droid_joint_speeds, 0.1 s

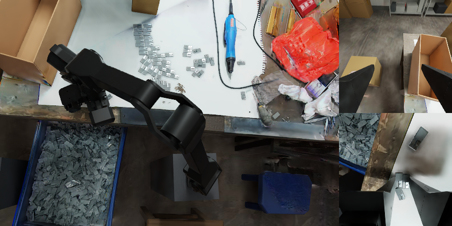R joints 52 120 85 -56 0 -56, 235 -11 13, -2 -2 -100, 95 31 -2, 21. L joints 0 69 74 -44 0 1, 350 307 291, 77 0 -64, -1 -100 -1, 85. Camera 16 -80 803, 22 -18 -96, -3 -98 18

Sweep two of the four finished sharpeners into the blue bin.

[0.00, -0.10, 0.09, -0.18, 0.00, 0.00, 0.83, 0.00, 0.00, 0.00, 0.00, 0.00, 0.00, 0.01]
